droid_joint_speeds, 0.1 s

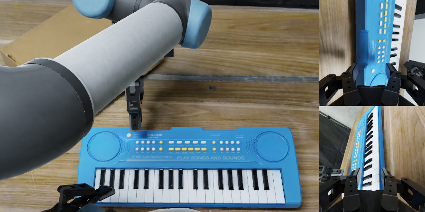R joints -130 -54 112 -131 -157 172, 407 89 63, 63 -68 -37, -56 -7 -82, 39. L joints -204 -43 65 -77 -108 68, 591 50 69, -63 -6 -78, -77 -5 63, 53. Camera 86 -22 794, 60 3 -80, 5 -100 0

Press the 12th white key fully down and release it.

[-0.01, -0.21, 0.15, -0.30, 0.01, -0.47, 0.55, 0.00, -0.07, -0.09, 0.17, 0.01, 0.00, 0.38]
